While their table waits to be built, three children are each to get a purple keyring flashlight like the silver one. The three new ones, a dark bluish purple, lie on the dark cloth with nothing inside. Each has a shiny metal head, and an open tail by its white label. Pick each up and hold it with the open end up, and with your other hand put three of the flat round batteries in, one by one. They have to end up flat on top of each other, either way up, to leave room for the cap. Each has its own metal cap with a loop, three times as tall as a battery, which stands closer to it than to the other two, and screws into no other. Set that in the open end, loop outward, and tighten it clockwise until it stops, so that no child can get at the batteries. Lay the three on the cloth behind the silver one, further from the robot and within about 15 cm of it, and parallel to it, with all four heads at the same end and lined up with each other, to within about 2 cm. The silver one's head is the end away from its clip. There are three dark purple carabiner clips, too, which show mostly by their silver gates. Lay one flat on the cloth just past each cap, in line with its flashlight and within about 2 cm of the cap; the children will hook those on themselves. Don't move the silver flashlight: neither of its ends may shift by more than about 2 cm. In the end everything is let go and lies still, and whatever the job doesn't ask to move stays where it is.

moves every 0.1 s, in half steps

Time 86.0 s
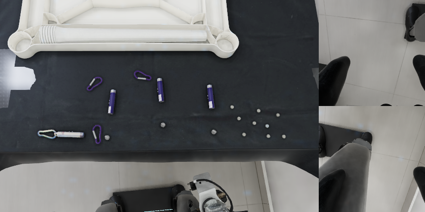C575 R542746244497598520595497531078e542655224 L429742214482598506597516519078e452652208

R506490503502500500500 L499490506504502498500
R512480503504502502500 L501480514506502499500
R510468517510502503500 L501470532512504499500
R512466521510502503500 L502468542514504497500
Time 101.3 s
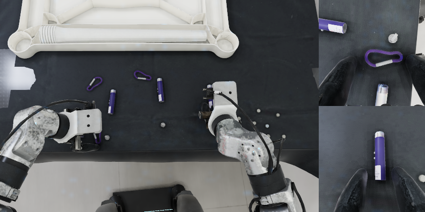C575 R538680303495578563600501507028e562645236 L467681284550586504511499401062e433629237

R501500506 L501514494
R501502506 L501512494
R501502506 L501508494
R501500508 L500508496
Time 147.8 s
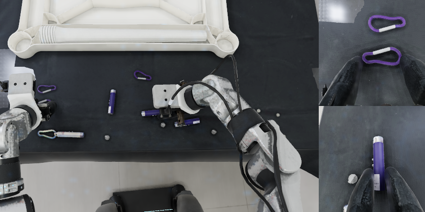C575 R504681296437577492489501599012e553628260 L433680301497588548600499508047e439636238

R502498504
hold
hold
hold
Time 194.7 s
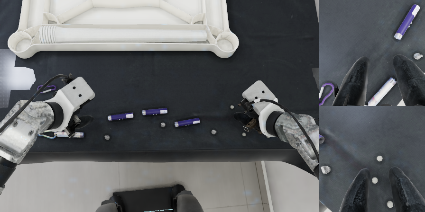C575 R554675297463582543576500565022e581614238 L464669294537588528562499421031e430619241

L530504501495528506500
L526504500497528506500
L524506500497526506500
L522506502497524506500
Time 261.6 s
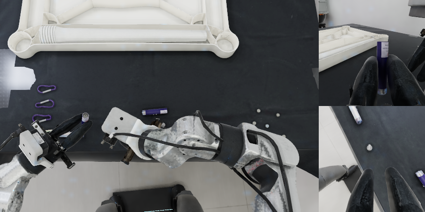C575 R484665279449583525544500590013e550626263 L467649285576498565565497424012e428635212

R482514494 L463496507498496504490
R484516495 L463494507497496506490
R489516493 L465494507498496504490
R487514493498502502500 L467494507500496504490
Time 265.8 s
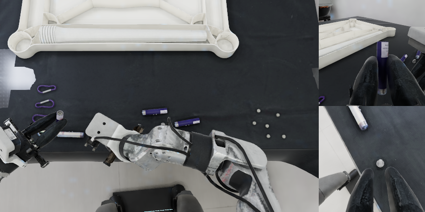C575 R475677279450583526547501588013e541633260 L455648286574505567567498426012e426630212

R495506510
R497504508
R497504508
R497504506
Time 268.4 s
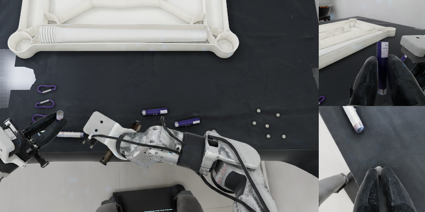C575 R473680281451583527548500588003e539633260 L455648286574505567567498426012e426630212

hold
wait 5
R500494500
R500488500
R500476498
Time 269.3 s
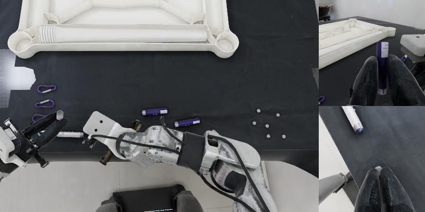C575 R473679281451583528547499588003e538633261 L455648286574505567567498426012e426630212

R498466498
R498462498
R500472500
R502484500
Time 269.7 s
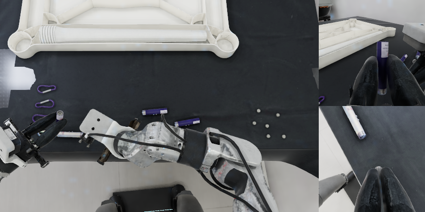C575 R473675281451583527547499588003e538632261 L455648286574505567567498426012e426630212

R502494500
R502496500
R500496500
hold
hold
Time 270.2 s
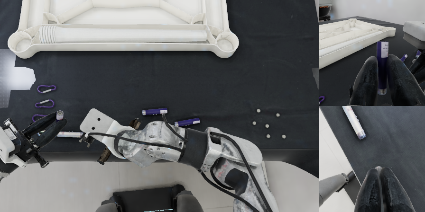C575 R473674281451583527547499588002e539631262 L455648286574505567567498426012e426630212

hold
hold
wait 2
R502488500508494501498 L510502501501506506490
R506476501514490499498 L520504500505512511490
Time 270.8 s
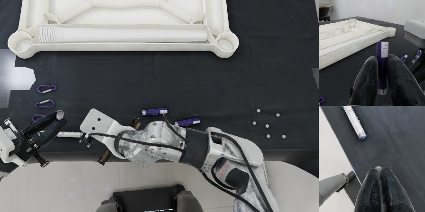C575 R473673281450582528546498589002e539631262 L455648286575506566566499425012e426630213

R506468503520486498498 L530508499507518515490
R504472500518486498498 L526510496507516515490
R510474499518486498498 L526510496505516513490
R516476498518486498498 L526510496505516513490
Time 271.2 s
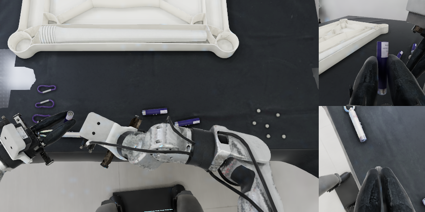C575 R474667281448579532539489591002e542629263 L460648286580509559558507419012e426630215

R520476500520486496498 L526510498507516513490
R520474500520486496498 L526510498507516513490
R514482499514490497498 L520508498505512511490
R518484500512490497498 L518508498503510508490
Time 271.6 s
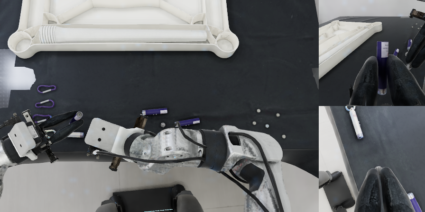C575 R478663280446577535532479593002e545626264 L464649286584513553551513415012e426631218

R520486500512490497498 L520508498503510508490
R528482503515490495498 L522506498505512509490
R526482500516488496498 L524506498505514511490
R526482500516488496498 L524506498505514511490
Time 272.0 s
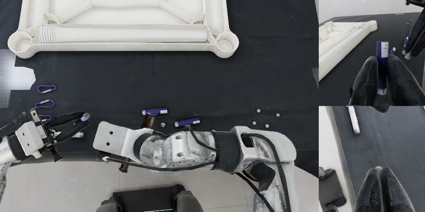C575 R482660281445575538526471592002e550624264 L467650286587516547545518412012e427631220

R520486500512490497498 L518506500505510509490
R520488500512492497498 L518508498505510507490
R524486500512490497498 L520506498505512507490
R528482503514490497498 L522506500507512509490
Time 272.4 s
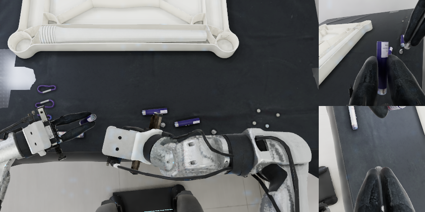C575 R486657280444573540520464591002e554621263 L470650286589518542538523410012e428631222

R528482503514490497498 L522506500507512509490
R524482500514490499498 L522506498507512509490
R518486500512490499498 L518506498505510509490
R518484500512490499498 L520506498505510509490
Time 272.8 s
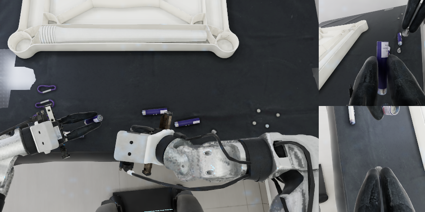C575 R491654280443570542514458589002e560617261 L473651286590521538532528409012e428632224

R520484502514490499498 L522504500505512507490
R526482502516490500498 L526504500507514507490
R524482502516490500498 L524506498509514507490
R524482500514490499498 L522508498509512509490
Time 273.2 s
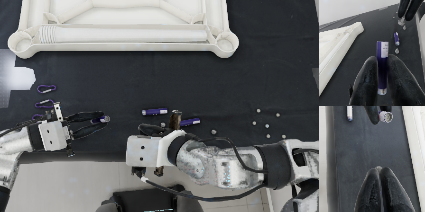C575 R495650280441567545509450586002e566613258 L476652286592523533524533409012e430632226

R518486500510492501498 L520504498507510507490
R520486502512490501498 L520504500507510507490
R522484500512488501498 L524504500507512507490
R528484501514488499498 L526504500509514507490
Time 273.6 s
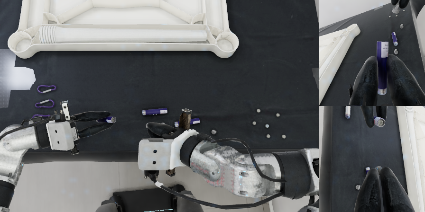C575 R499647281438563546504444582002e571609254 L480652286592525529518538409012e431633228

R524484498514488501498 L526506498509514509490
R524486498514488501498 L526506498509514509490
R516492500510492501498 L518504498507510507490
R516490500512488499498 L524506498509512507490
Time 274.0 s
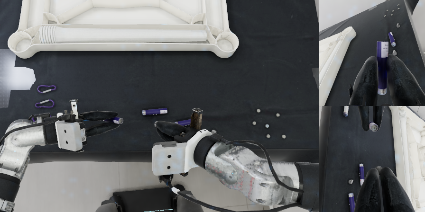C575 R503644280435559547500438578002e576605248 L483653286593528524511542410012e432633231

R518490500514484497498 L530506499511516507490
R528488503518482496498 L538506500515518509490
R518492500514484497498 L528506499511516509490
R514496501513482495498 L528508499513516509490
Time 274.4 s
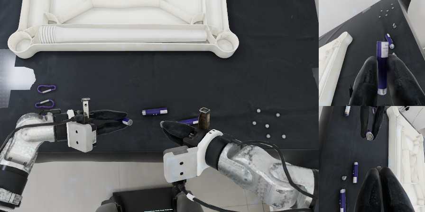C575 R506641280431556546492430571002e580601242 L487654286593531519502548413012e434634234

R510500501513482493498 L532506499513516509490
R514502503513482491498 L536506497513518509490
R512506503511484493498 L530506499511516509490
R508510503513478489498 L520504500508510505490
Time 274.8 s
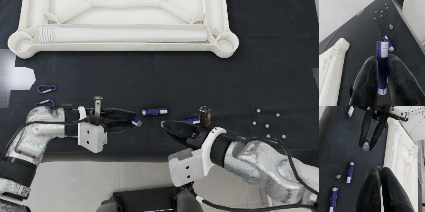C575 R506639279426554541481425563002e580600240 L492654286593534513491555417012e437634237

R504512504517472486498 L510504499504506502490
R504514504522466482498 L506500499
R502514504522464482498 L506498499
R500514504524462480498 L508498499
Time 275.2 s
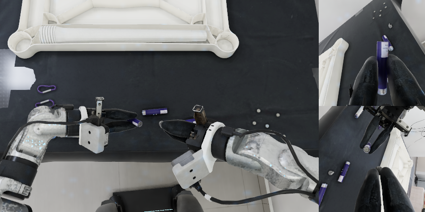C575 R505639279423555533463420547002e580601241 L492655286593535512490555417012e437634238

R500514504522462480498 L508498499
R502514504522464480498 L506498501
R504514504522464480498
R504514504522464480498
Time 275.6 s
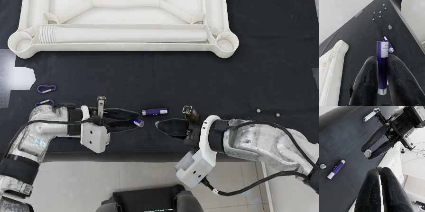C575 R504640279422558523446419524002e578602244 L493655286593535511489556418012e438634238

R501514506522464480498
R501514508522466478498
R503514508522466478498
R503512508522468476498
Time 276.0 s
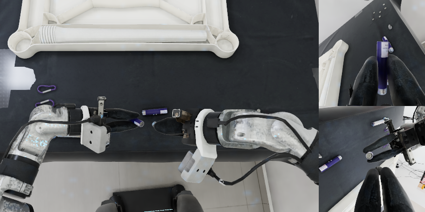C575 R503642279425565514434425498002e576604249 L493655286593535511489556418012e438634238

R503512508521468474498
R501512510521468472498
R503514510519470472498
R507514509512482479498
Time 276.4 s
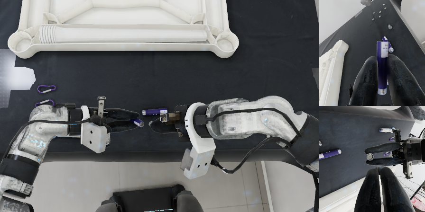C575 R502642280432573509428435477003e572604254 L493655286593535511489556418012e438634238

R509514509510486481498
R507514509512484481498
R503512508512482481498
R505512509512484481498
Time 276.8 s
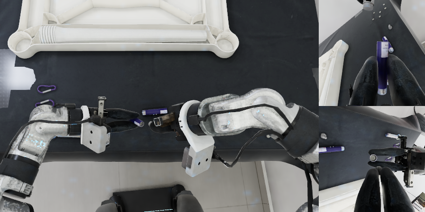C575 R501643280439579506425446462003e568603257 L493655286593535511489556418012e438634238

R505510509510486481498
R503510508510486483498
R505510509509488485498
R505510511509490485498
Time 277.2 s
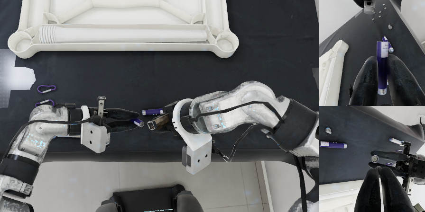C575 R501644281446584506425455451003e565602260 L493655286593535511489556418012e438634238

R505508511510488483498
R503508510510486483498
R505510511509488485498
R505510509509488485498
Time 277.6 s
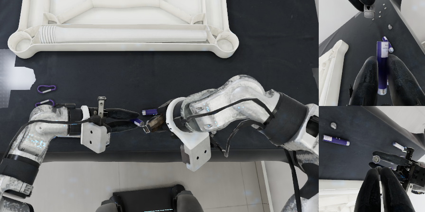C575 R501644281452588506427465441003e562601262 L493655286593535511489556418012e438634238

R503508508509488485498
R503508510510488483498
R505508511510488483498
R505506511507494489498
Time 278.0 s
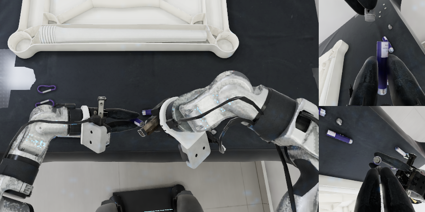C575 R500645281459591507431474433003e558600264 L493655286593535511489556418012e438634238

R507506509503500494498
R507504509
R505504507
R505504507
R505504507
R505502507
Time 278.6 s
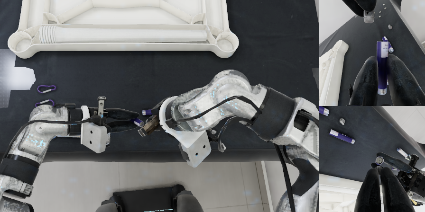C575 R500645282460591508430475432003e558600264 L493655286593535511489556418012e438634238

R504502504
hold
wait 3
R498506496
R495510493
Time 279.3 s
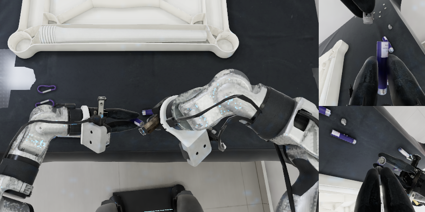C575 R501646283460591509430476433003e558600264 L493655286593535511489556418012e438634238

R493512491
R493512489
R491512489
R491512491
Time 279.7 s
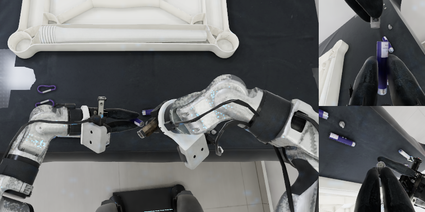C575 R500648282460591509429476434003e558601264 L493655286593535511489556418012e438634238

R493510491
R495506493
R496502496
R494504499
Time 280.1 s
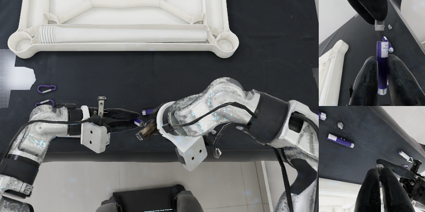C575 R500649281460591509429476434003e558602264 L493655286593535511489556418012e438634238

R492504499
R492506501
R494506501
R494504501
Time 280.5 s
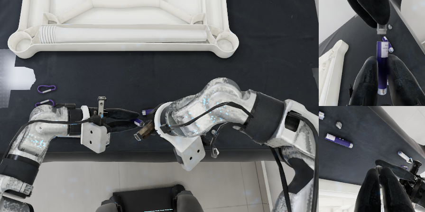C575 R499650281461591509430476433003e557602265 L493655286593535511489556418012e438634238

R494504501
R492504501
R492504503
R494504503
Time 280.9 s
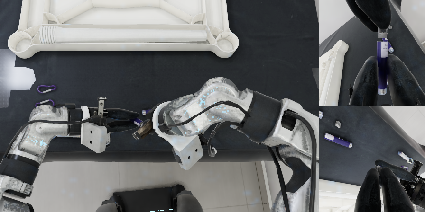C575 R498650281461592508430476433003e556603265 L493655286593535511489556418012e438634238

R494502501
R494502501
R494502501
R494502503
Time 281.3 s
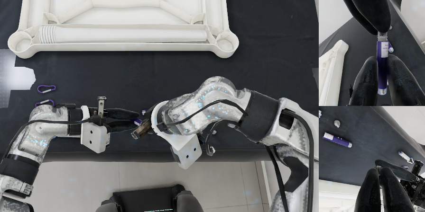C575 R497651282461592508430476433003e556603265 L493655286593535511489556418012e438634238

R494502503
R492502501
R494502501
R494502501
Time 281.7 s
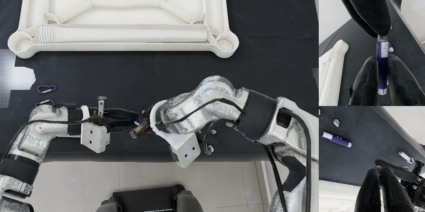C575 R497651282461592508430476433003e555603266 L493655286593535511489556418012e438634238

R496500502
R496500500
R496500498
R496500498
R496500498
R496500500
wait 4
R498498498489508507498
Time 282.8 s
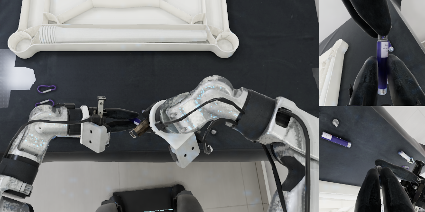C575 R497652282460591508430475433003e555603266 L493655286593535511489555417012e438634238

R498498498478516516498
R498498498472524521498
R498496500470526523498
R498496498467526525498
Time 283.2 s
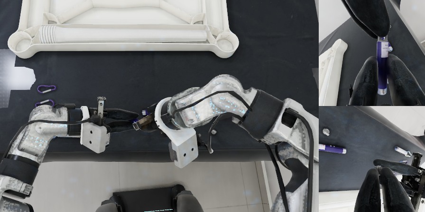C575 R496652282451587500426458448003e558606264 L493655286593535511489555417012e438634238

R498496498467526525498
R496496498467528525498
R496496498468526523498
R496494498467526525498
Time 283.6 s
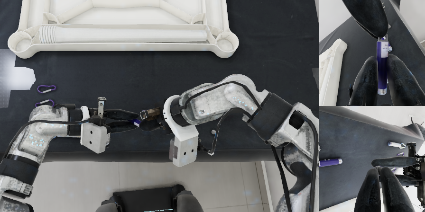C575 R496652282439579494426440470003e561608263 L493655285593536511488555417012e438634238

R494494497467526525498
R494494497467526525498
R494494497467526525498
R494492497467526527498
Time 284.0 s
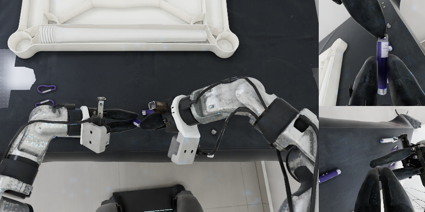C575 R496652282427568491432427494003e563611261 L493655286593536511489555417012e438634238

R494492497467526527498
R494492497467526525498
R492492497467526525498
R492492497467526527498
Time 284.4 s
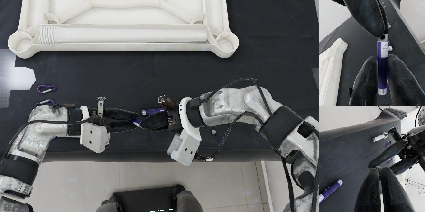C575 R496652282417556493444420519003e566614258 L493655286593536511489555417012e438634238

R492492497467526527498
R492492497467526527498
R492492497467524527498
R490492495467524527498
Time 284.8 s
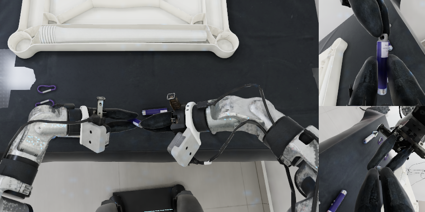C575 R495652282410543498460418541003e568617255 L492656286593536511489555417012e438634238

R490490495467524527498 L502498498
R490490495465526527498e512526479 L504496498
R490488497465526529498e510526479 L504496498
R490486497467526527498 L504496498
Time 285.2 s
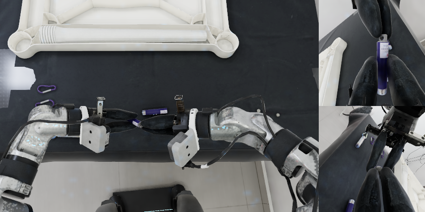C575 R495652282405530506480424562003e570621252 L492656286592536511489555417012e438634238

R492488497469524527498 L504496498
R492488497467524527498 L504496498
R492488497467524527498 L504498498
R490488497467524527498 L504498498
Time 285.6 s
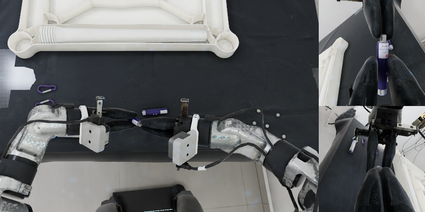C575 R495652283403519517501435576003e572624249 L492655286593536512489555417012e438634238

R490488495467524529498 L502500496
R490488495467526529498 L502500496
R492488495467526529498 L502500496
R492488497467524527498 L502500496
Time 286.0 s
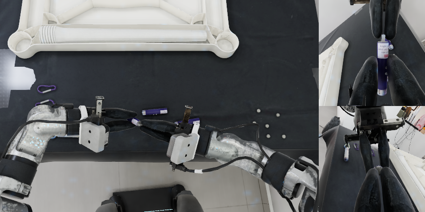C575 R495651283405511529520450584003e573626246 L492655286592536512489555417012e437634238

R492488497469524529498 L504500496
R492488495469524529498 L504500496
R492488495467524529498 L505502494
R492488495467524527498 L505502494
